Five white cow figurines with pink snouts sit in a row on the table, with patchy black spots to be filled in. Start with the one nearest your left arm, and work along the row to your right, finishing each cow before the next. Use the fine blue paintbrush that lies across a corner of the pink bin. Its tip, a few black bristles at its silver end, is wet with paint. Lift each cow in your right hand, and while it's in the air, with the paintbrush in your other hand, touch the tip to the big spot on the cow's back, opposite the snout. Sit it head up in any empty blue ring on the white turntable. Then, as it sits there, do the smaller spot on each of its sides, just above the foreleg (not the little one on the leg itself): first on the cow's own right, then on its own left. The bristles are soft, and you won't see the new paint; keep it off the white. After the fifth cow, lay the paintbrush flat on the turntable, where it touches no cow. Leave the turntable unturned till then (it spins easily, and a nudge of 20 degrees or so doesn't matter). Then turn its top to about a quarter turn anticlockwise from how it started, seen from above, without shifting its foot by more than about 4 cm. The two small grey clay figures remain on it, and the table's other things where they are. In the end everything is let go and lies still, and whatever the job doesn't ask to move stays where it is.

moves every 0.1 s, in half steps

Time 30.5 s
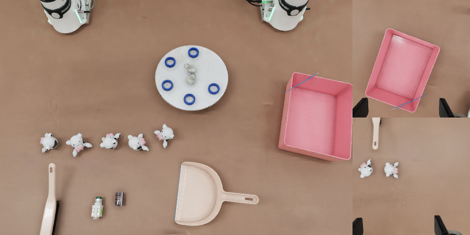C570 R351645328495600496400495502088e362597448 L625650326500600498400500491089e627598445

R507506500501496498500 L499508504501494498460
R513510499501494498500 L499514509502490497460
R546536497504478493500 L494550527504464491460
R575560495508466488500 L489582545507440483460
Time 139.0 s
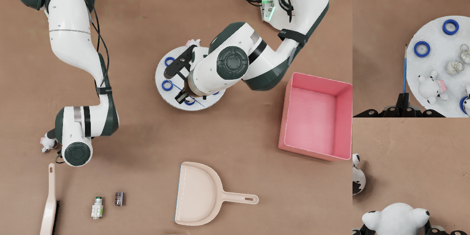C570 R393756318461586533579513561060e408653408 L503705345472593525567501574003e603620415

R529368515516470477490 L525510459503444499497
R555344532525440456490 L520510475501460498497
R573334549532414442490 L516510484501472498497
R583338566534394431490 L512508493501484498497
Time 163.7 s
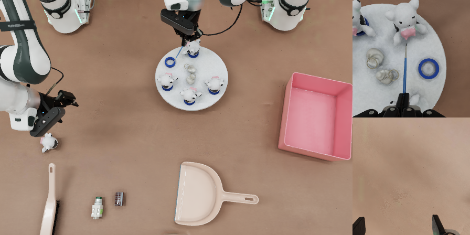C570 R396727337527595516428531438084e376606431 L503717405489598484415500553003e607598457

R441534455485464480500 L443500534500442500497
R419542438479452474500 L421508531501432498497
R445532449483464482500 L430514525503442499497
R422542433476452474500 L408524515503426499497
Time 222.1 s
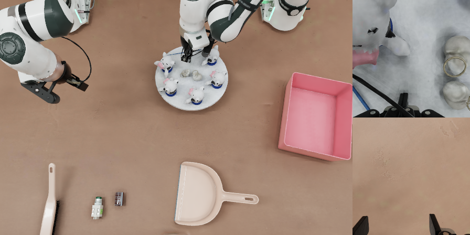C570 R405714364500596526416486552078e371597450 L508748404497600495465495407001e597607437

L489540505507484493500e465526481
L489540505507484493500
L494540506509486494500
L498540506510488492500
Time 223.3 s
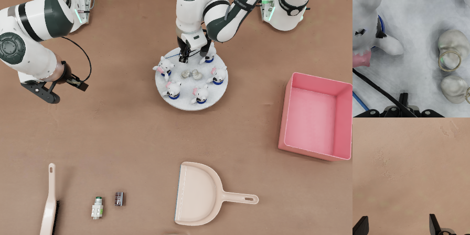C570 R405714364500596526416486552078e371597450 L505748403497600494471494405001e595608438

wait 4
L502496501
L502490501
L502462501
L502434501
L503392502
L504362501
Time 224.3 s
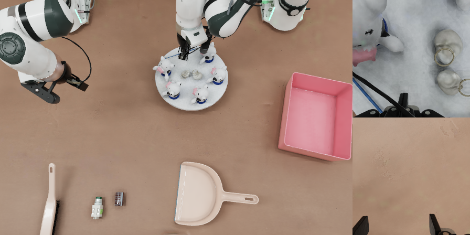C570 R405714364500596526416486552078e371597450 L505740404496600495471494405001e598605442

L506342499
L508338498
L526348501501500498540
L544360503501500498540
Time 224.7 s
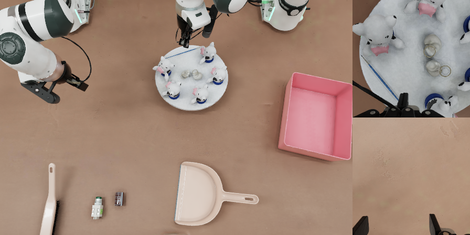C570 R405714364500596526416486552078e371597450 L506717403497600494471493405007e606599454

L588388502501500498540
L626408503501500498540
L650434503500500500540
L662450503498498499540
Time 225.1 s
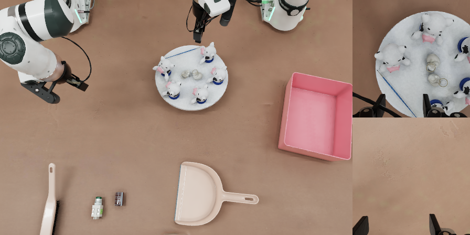C570 R405714364500596526416486552078e371597450 L521704403497600495470495405058e616596470

L629466505498498499538
L593478509498498499525
L548488511500500500512
L519496511
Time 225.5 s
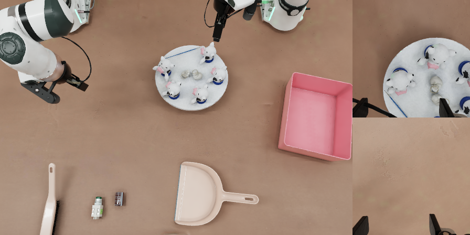C570 R405714364500596526416486552078e371597450 L535700403497600493471493405089e624596482

L504500508
L499500504
L499498504
hold
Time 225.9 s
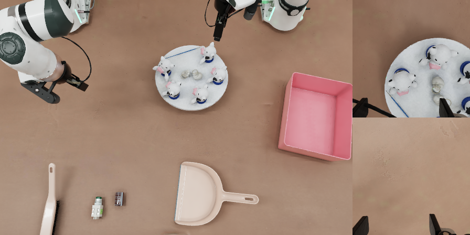C570 R405714364500596526416486552078e371597450 L535700404497600494470493405089e624596483

hold
hold
L499496497
L499496497
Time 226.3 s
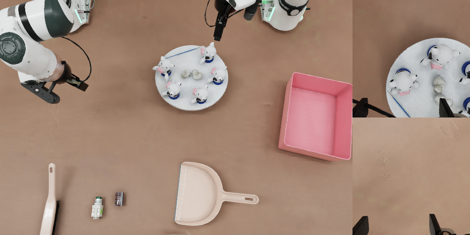C570 R405714364500596526416486552078e371597450 L536700404497600495470494405089e624596483

L497496498
L497496498
hold
hold
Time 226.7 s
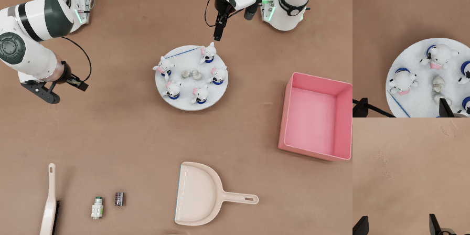C570 R405714364500596526416486552078e371597450 L535700404497600495470494405089e624596483

hold
hold
hold
hold
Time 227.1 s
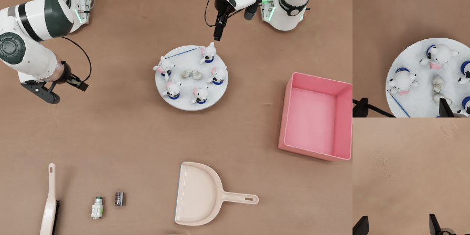C570 R405714364500596526416486552078e371597450 L535700404497600495470494405089e624596483

hold
hold
hold
hold
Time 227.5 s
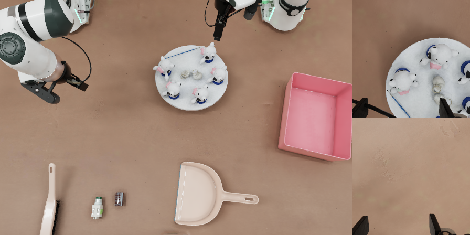C570 R405714364500596526416486552078e371597450 L535700404497600495470494405089e624596483

hold
hold
hold
hold
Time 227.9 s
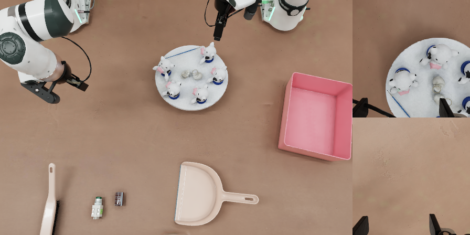C570 R405714364500596526416486552078e371597450 L535700404497600495470494405089e624596483

done
